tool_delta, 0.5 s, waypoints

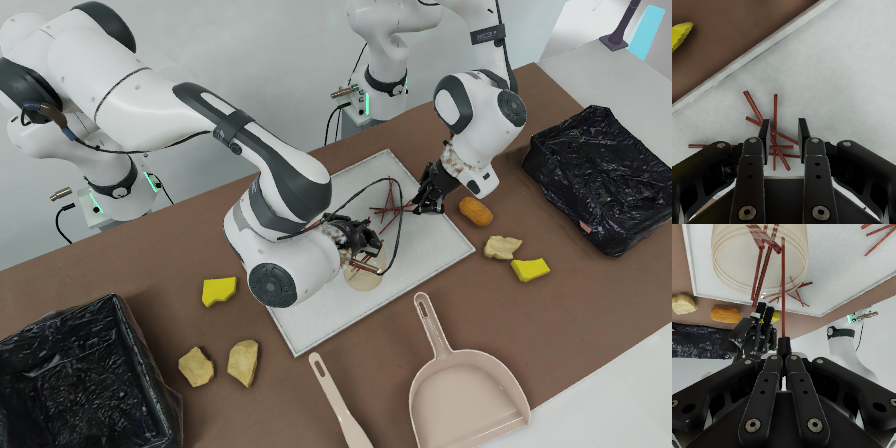R 60 787 477, 42 63 65, -83 -2 56, 2. L 197 916 610, -34 94 1, -4 0 -100, 27. Camera 961, 0 85 52, 100 0 0

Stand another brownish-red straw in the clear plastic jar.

R527492513501499498498 L500500501500500500499
